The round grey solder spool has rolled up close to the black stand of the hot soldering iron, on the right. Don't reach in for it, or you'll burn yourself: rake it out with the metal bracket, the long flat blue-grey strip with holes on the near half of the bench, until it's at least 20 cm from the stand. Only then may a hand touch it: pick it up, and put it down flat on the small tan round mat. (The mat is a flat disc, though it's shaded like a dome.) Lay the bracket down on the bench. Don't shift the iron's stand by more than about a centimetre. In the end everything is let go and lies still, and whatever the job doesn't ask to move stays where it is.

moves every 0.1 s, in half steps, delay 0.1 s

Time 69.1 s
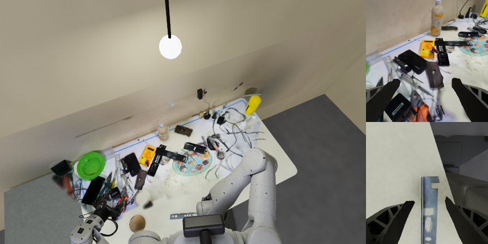C561 R532812272500600500509500400050e580697312 L416775293526557578595498470083e458758194

R502518499500500500494
R501512497e483498502
R499506498500502500460e486492503
R502502504500500500460
R501500502500500500473
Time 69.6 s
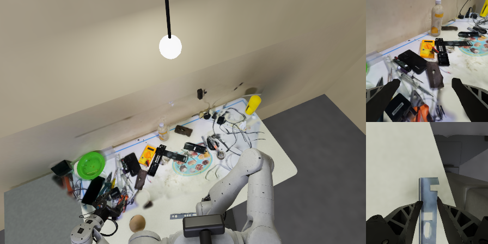C561 R532815272500600500509500400024e577698312 L416775293526557578595498470083e458758194

R502500504500502500480
R501500502500500500480
R499500503500500500480
R501488502
R501476502
R498470501
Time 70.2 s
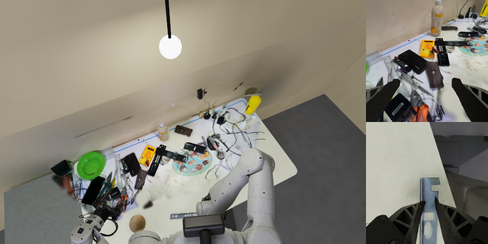C561 R532814272500600500509500400021e578696312 L416775293526557578595498470083e458758194

R499474503
R499474503
R498472501e495464498
R498470501e492460497
R499470503
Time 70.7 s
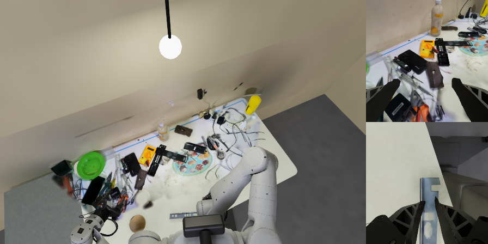C561 R532807272500600499508499400021e579690311 L416775293526557578595498470083e458758194

R498470501
R499470503
R501482502
R500492500e495486498
R500498500e491490500
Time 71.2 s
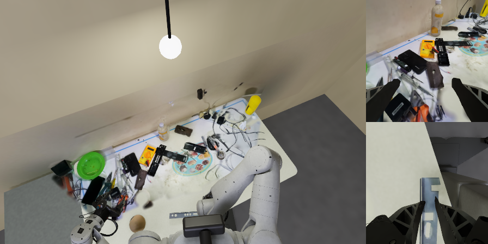C561 R532801272500600500509500400021e579684310 L416775293526557578595498470083e458758194

hold
hold
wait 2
R507500510502502499490e508496498
R527500536504510498490e531486491
R555498567506520495490e565474479
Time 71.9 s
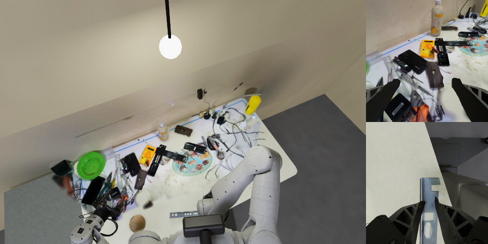C561 R533801274500600500507500400021e581682309 L416775293526557578595498470083e458758194

R582496589508530494490e594468465
R599492592506536495490e613468449
R612488583505540496490e620472432
R610488564504540498490e619484419
R601492542501540502490e611498414
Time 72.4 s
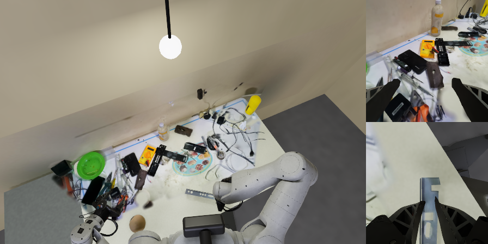C561 R556799294505600504479505402021e605675297 L416775293526557578595498470083e458758194

R583498519496536506490e595510413
R563502505495530507490e576518423
R540504496496522506490e553520440
R522502496497514504490e531514463
R507500496498506501490e513506485
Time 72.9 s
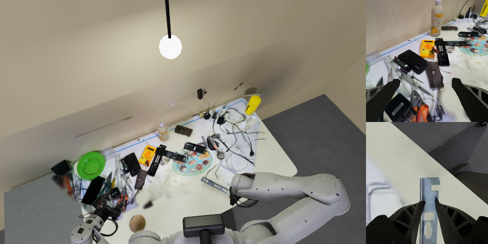C561 R573799297501600500455501411021e626677279 L416775293526557578595498470083e458758194

hold
hold
hold
hold
R507504505498504501490e503504496
R526512530498514501490e506506495
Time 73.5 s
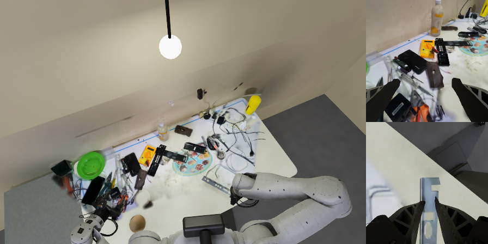C561 R573799297500600500453500412021e627678278 L416775293526557578595498470083e458758194

R552522561499526498490e508510494
R575526579501536497490e510516493
R592526586502540499490e511516490
R601524584502542499490e511516490
R602520572502538499490e509516491
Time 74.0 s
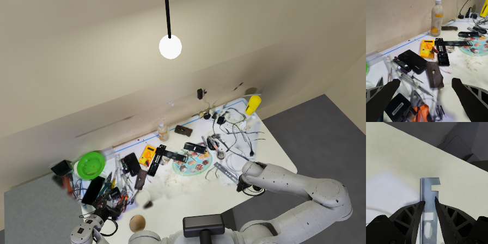C561 R589804313500600499431499428021e629681276 L416775293526557578595498470083e458758194

R583512555503530501490e508514494
R557506534502520499490e505508496
R525504514500508500490e502504499
R505502502
hold
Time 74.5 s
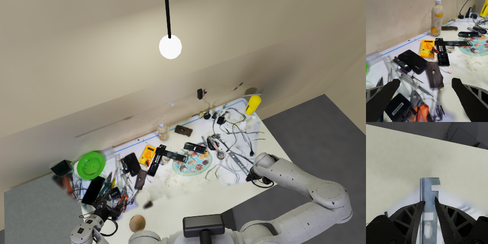C561 R604806323500600500419500442021e630684275 L416775293526557578595498470083e458758194

hold
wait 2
R494500510496500497490
R487500520493500495490
R486500525495500494490
R486500520495500494490e457478552
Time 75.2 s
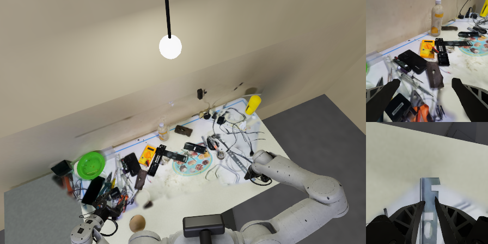C561 R602806325502600497419500442021e627683280 L416775293526557578595498470083e458758194

R484500521493500495490e448476557
R489500523495498494490
R487504520493500495490
R483502520493500495490
R480500523494498496490e446488544
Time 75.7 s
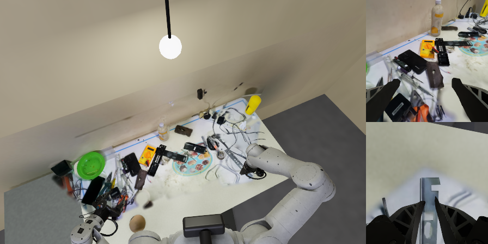C561 R598806330506599491418500442021e617680291 L416775293526557578595498470083e458758194

R482500518494500496490e442484542
R490500507
R488502493
R485502487500492500490
R483500493500486500490e472484511
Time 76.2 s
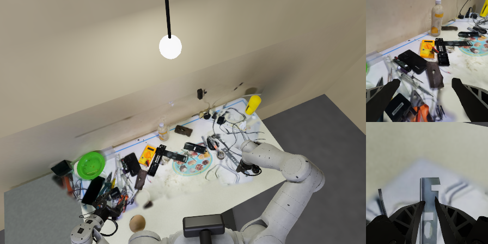C561 R594806332509599488419500441021e608678297 L416775293526557578595498470083e458758194

R478498495500482500490e465480515
R479498493500478500490
R476500487500476500490
R475500486500476500490
R473498486500476500490
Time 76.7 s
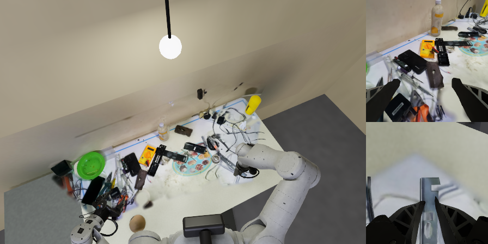C561 R589806330511599490431500427021e603675299 L416775293526557578595498470083e458758194

R474498488500478500490e477486507
R473498486501478502490e477486507
R478498482500476500490
R480498481500476500490
R480498483500476500490
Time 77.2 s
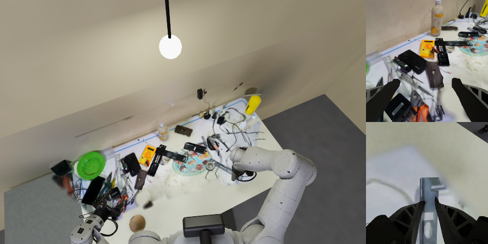C561 R583806326513599492448500415021e599672300 L416775293526557578595498470083e458758194

R482500482500478500490
R481500480500478500490
R480498478500476500490
R482498478500476500490
R489500487500486500490
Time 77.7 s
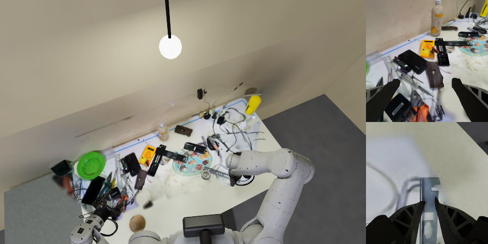C561 R578806321514599495467500405021e596670301 L416775293526557578595498470083e458758194

R492500488500488500490
R488498486500482500490
R491498487500486500490
R492500488500488500490
R493500486500486500490
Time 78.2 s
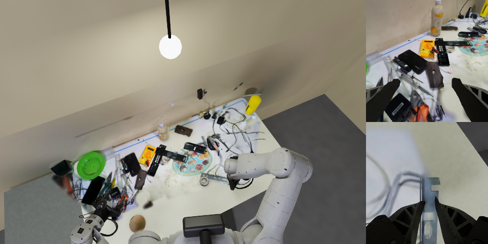C561 R576806317515599497480500402021e594669301 L416775293526557578595498470083e458758194

R492498484500486500490
R496498491500490500490
R496500493
R497500490
R498500487
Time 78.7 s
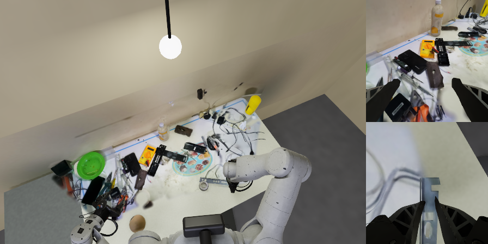C561 R575806314515599498488500401021e593668301 L416775293526557578595498470083e458758194

R498498487
R497498490
R498500492
R499500494
R498500492500498500490
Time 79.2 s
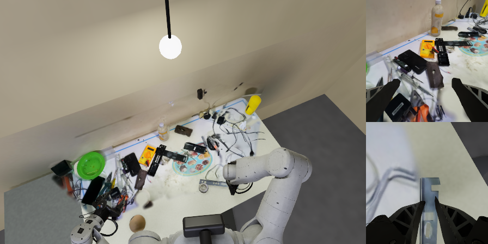C561 R574806311515599498488500401021e593668301 L416775293526557578595498470083e458758194

R498498492
R499498494
R499500494
R501500493
R500500491
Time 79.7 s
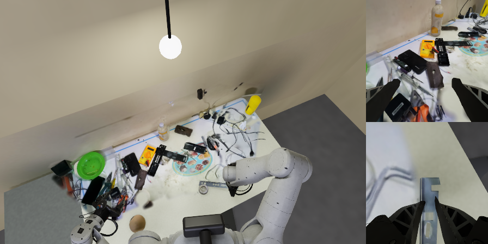C561 R574806310515599499489500401021e593668301 L416775293526557578595498470083e458758194

R500500491
R498500492
R499498494
hold
hold
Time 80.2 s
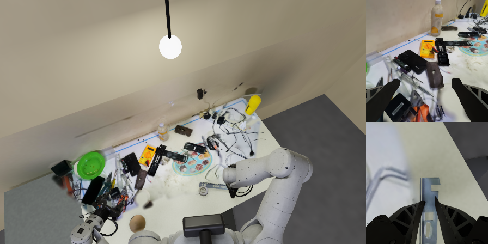C561 R574806308515599498489500401021e594668301 L416775293526557578595498470083e458758194

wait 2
R501512502502510508490
R499524503503518516490
R503520501501512511490
R503520501501512511490
R500526504502518517490
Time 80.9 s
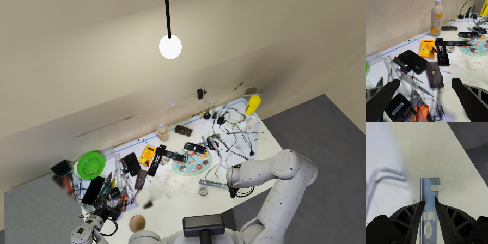C561 R573809308506600499480501402021e599671300 L416775293526557578595498470083e458758194

R504522500501514511490
R504516498
R499518498
R500516500
R500510500
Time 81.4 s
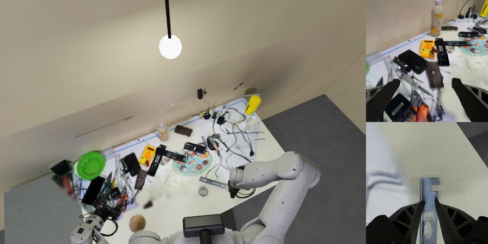C561 R574814309500600500473500404021e603675299 L416775293526557578595498470083e458758194

R498504501500498500516
R498502501500498500516
R498502501500500500513
hold
hold
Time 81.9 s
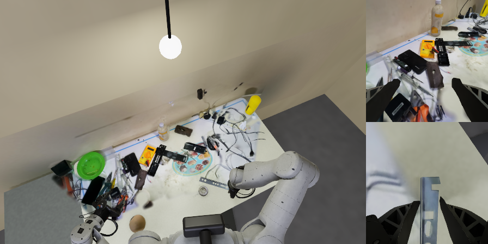C561 R574815309500600500473500404036e603675299 L416775293526557578595498470083e458758194

hold
hold
R500490500500500500514
R500476500500498500514
R500468500500500500508
R501470502500500500534
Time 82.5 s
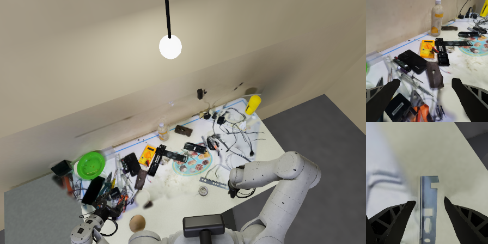C561 R574812309500600500474500404049e603673298 L416775293526557578595498470083e458758194

R500470500500500500533
R500470500500500500519
R500470500
R503474501
R500486500
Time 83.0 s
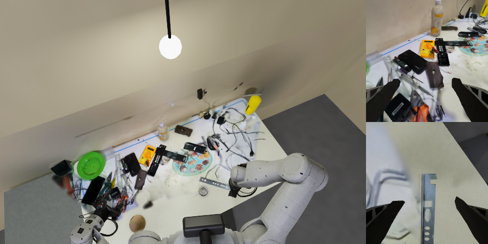C561 R573805309500600500474500404081e604667295 L416775293526557578595498470083e458758194

hold
hold
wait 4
R451510495503494516500e507518505
R341522480510484548500e520558517
R265512457513480572500e528590524
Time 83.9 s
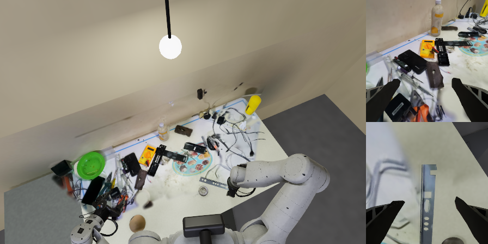C561 R564805309490599503477501403081e605668295 L416775293526557578595498470083e458758194

R306492455509488563500e521576516
R415492473503498528500e510536506
R484500490
R498502496
hold
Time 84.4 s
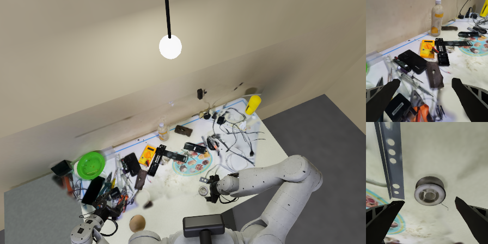C561 R534804303458591508483501401081e609681298 L416775293526557578595498470083e458758194

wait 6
R496510500
R492522502
R487526502
R489520501
R489520501498498501492
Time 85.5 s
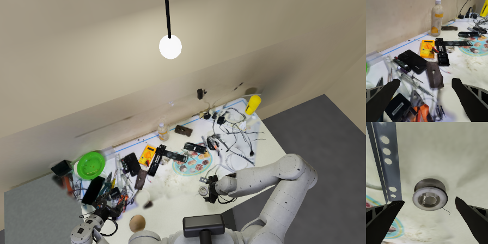C561 R533809304459591507483500401081e607684300 L416775293526557578595498470083e458758194

R487524502500500500492
R487528502
R490522498
R496510500498500501460
R498502501499500503460
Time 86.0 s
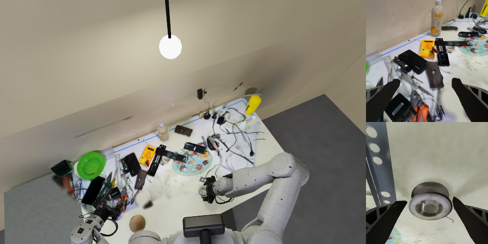C561 R531814304459591507483500401067e603689303 L416775293526557578595498470083e458758194

R498498501501498502460
R500500500500500500460
R500500500500500500460
R500500500500500500460
R500488500
